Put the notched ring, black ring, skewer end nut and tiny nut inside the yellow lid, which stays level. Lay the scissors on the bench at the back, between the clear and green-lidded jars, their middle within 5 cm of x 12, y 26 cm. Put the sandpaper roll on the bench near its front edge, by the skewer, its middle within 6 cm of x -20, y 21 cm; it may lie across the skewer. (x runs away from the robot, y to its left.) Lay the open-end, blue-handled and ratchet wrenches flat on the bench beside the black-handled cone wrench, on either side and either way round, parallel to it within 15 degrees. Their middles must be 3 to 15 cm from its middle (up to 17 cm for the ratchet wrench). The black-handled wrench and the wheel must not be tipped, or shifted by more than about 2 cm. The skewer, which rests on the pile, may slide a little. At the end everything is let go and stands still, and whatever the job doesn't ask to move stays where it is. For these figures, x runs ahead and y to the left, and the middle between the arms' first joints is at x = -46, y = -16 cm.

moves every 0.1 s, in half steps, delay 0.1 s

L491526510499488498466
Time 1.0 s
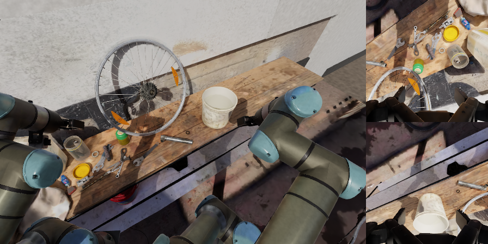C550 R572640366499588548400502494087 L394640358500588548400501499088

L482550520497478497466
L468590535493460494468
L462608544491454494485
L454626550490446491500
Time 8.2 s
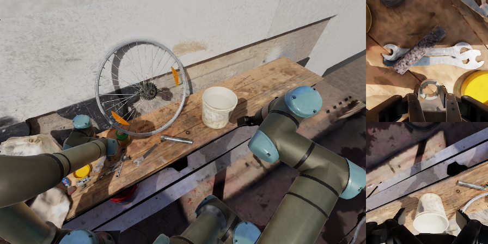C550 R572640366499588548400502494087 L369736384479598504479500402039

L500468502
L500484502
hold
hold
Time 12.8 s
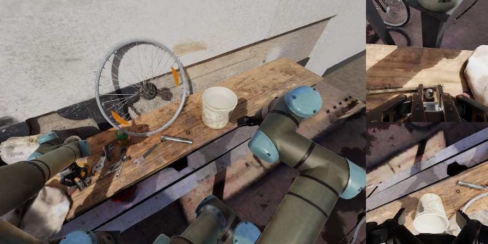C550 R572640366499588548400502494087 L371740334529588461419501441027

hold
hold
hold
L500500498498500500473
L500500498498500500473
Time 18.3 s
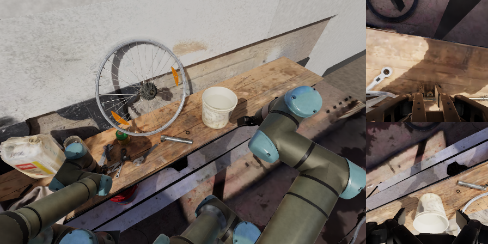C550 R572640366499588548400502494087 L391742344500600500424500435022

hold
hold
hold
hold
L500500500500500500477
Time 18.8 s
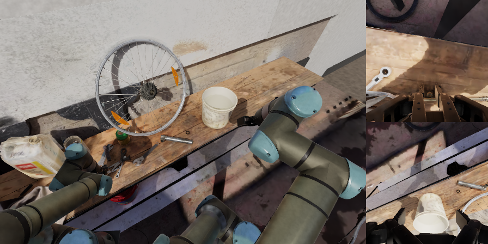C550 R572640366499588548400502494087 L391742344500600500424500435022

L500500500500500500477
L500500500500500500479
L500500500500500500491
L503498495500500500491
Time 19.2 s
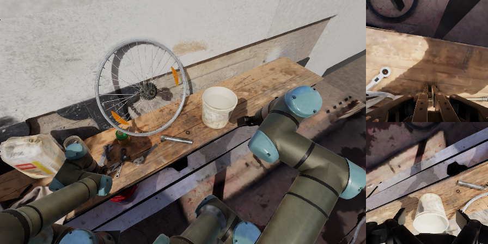C550 R572640366499588548400502494087 L391742344500600500424500435009

L509494490500500500491
L508482492
L505474497
L500464500
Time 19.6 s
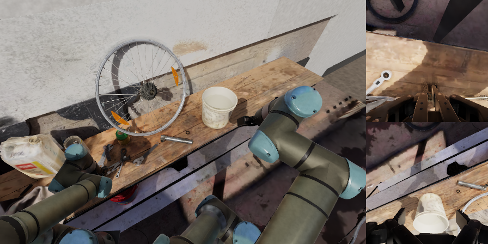C550 R572640366499588548400502494087 L392740342500600499424500435009

L500460502
L500456502
L501456502
L500470502
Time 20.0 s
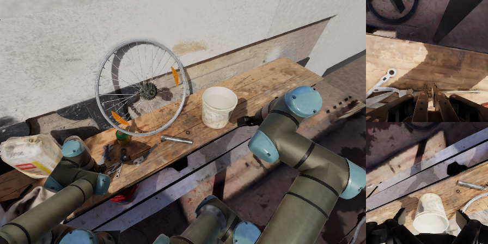C550 R572640366499588548400502494087 L392733342500600499424500435009

L501486502
hold
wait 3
L476488506
L451476513500504500491
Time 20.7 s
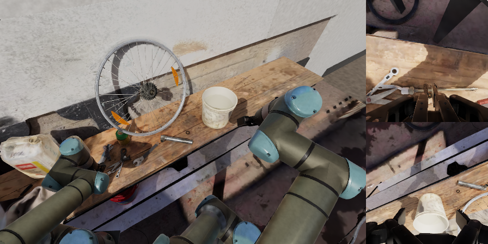C550 R572640366499588548400502494087 L392731343500600500424500435009

L408468522500506500491
L386472527500510500491
L371484529500508500491
L375496528500508500490
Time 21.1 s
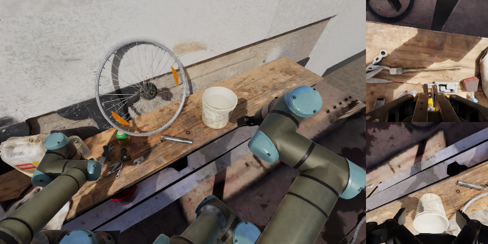C550 R572640366499588548400502494087 L376726346500600500422500438009

L397520524500506500491
L417538520500506500491
L454554511
L475556508
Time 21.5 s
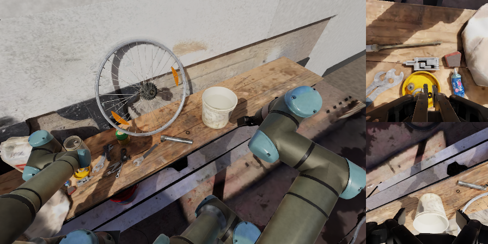C550 R572640366499588548400502494087 L358730351500600500419500441009

L494546500
L496536499
L499516498
L500508498
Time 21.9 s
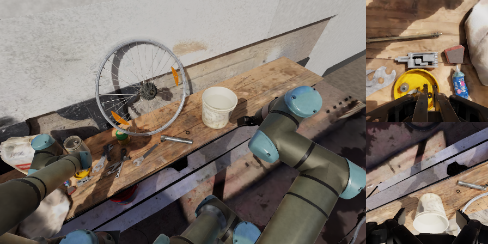C550 R572640366499588548400502494087 L356737351500600500419500441009

hold
hold
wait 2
L500500500500500500530
L500500500500500500530
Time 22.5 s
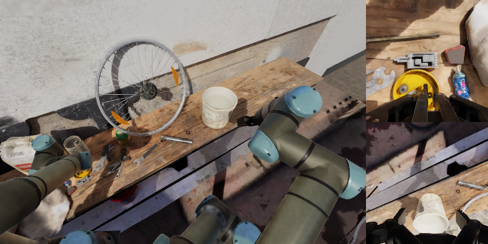C550 R572640366499588548400502494087 L356738351500600500419500441009

L500474500500500500530
L501446502500500500518
L527426532500502500505
L552428556500504500500
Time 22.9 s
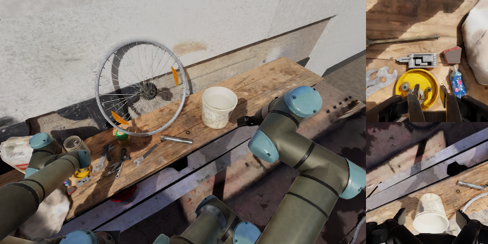C550 R572640366499588548400502494087 L357732351500600499419500441039

L581454587500506500500
L590478595502506500500
L598502601500506500500
L594504600500506500500
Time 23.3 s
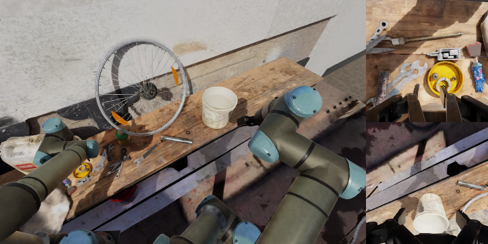C550 R572640366499588548400502494087 L371725366500600500417500444039

L583510589
L572514576500504500500
L552516554
L541514543500504498500
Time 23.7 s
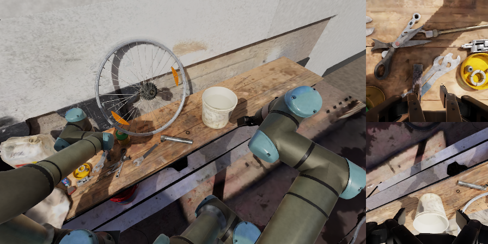C550 R572640366499588548400502494087 L385727381500600499416500447039

L521508522
L510504511
hold
hold
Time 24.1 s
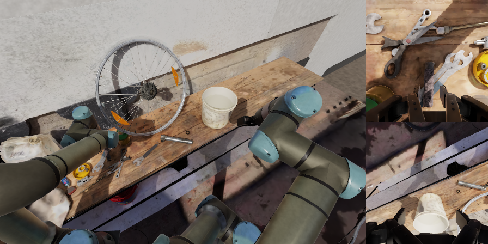C550 R572640366499588548400502494087 L389728385501600499415500448039

hold
L500520502
L500540502
L498554500
L498550500
L498538500
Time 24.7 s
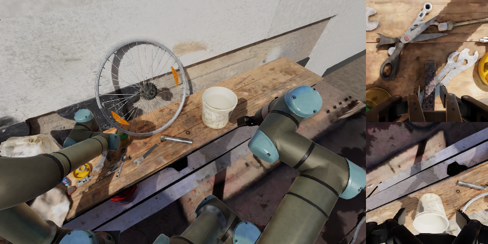C550 R572640366499588548400502494087 L389735385501600500415500448039

L500530498
L500516498
L500508498
hold
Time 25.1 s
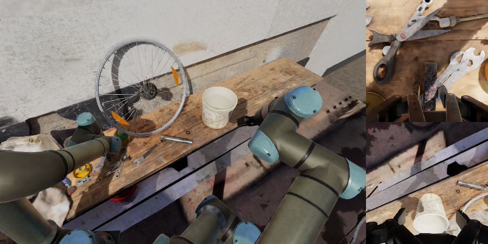C550 R572640366499588548400502494087 L389739385501600500415500448039

hold
L500500500500500500461
L500500500500500502461
L500500500500500502463
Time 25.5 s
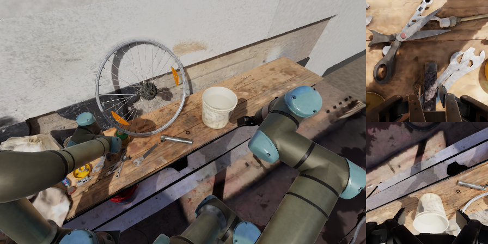C550 R572640366499588548400502494087 L389739385501600500415500448030

L500500500500500500477
L500490500500500500477
L500480500500500500477
L498464500
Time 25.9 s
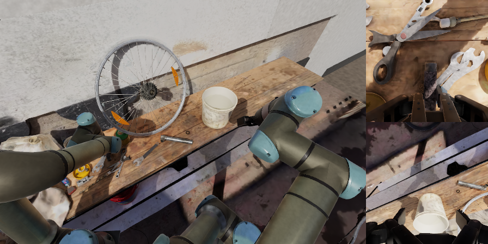C550 R572640366499588548400502494087 L389739385500600499415500448023

L500454502
L500448502
L500448502
L500468502
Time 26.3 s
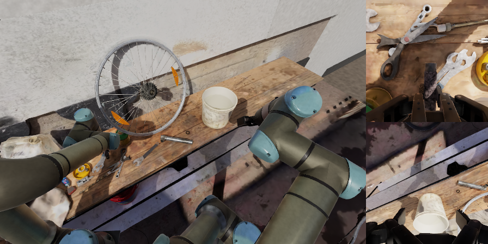C550 R572640366499588548400502494087 L389730385500600499415500448023

L500484502
hold
hold
L501492473500524500490
L501486447498550501490
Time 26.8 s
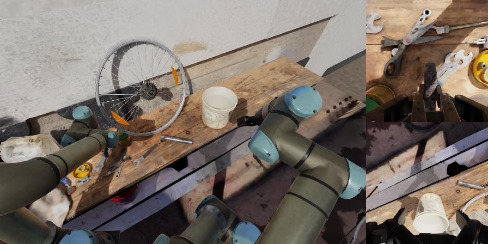C550 R572640366499588548400502494087 L389728385500600499414500449023

L502484418494574500490
L503486414493578502490
L505488408493580502490
L505490408493580502490
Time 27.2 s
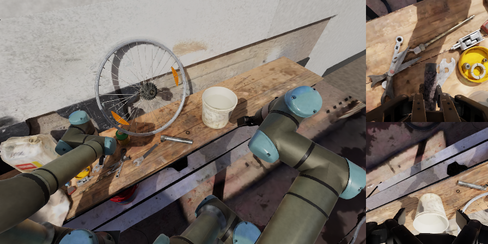C550 R572640366499588548400502494087 L389725369498600496400498495023

L505494408493580502490
L505498408494582500490
L505500408494582500490
L503500408494582500490
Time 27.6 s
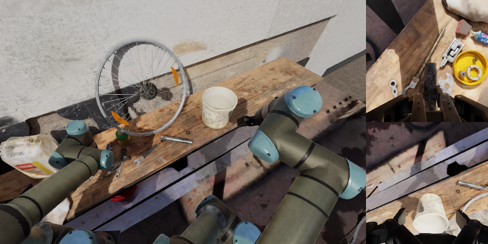C550 R572640366499588548400502494087 L390725352495600494411498545023

L502502410493580502490
L502506410493580502490
L503528424495560503490
L502548435498540501490
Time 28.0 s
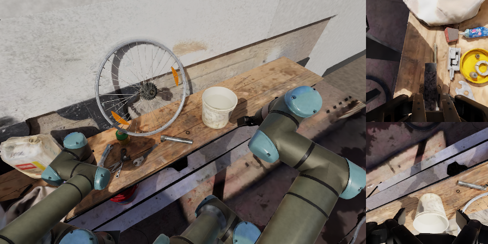C550 R572640366499588548400502494087 L391726338491599493438500578023

L502558466500514500490
L502552484500506500490
L500532500
L499514498
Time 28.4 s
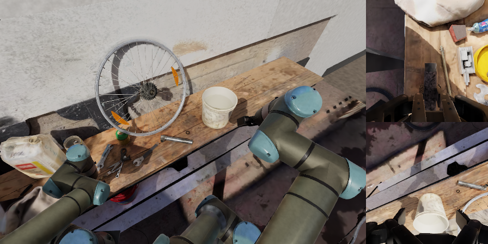C550 R572640366499588548400502494087 L391735332490599493447500585023

hold
hold
L500514500
L500526500
L500534500
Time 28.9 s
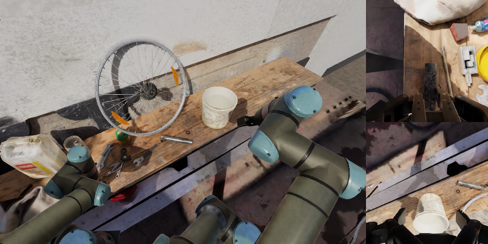C550 R572640366499588548400502494087 L391737332490599494447500585023

L498528500
L498516500
L498508500
L500502500
